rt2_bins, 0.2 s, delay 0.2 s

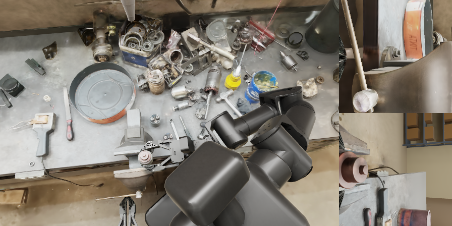R 280 55 192, 54 80 -27, 83 -56 0, 52. L 224 200 26, 80 -54 -27, -56 -83 0, 1. Camera 109 74 1001, 28 -25 -93, -65 -76 1

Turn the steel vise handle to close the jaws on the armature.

0 128 128 127 128 128 128 227 129 127 128 128 128 128 248
